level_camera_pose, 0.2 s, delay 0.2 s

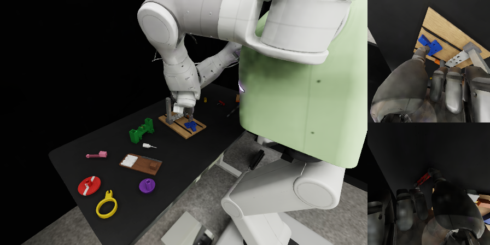R -33 545 981, 5 84 53, 100 -1 -8, 45, tips -50 -70 199, -49 -127 200, -24 -79 96, -4 -83 91, 16 -88 80. L 15 491 743, -1 100 -1, -40 0 92, 48, tips -48 67 199, -47 124 199, -25 76 99, -5 79 94, 14 82 85. Camera 564, 0 57 82, 100 0 0
R492636495505584553600499492045t500500500i500500500m500500500r500500500l500500500 L504623436499600499460500592048t500500500i500500500m500500500r500500500l500500500

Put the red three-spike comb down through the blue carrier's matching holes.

R492621495505584553600499493000 L504623436499600499460500592051
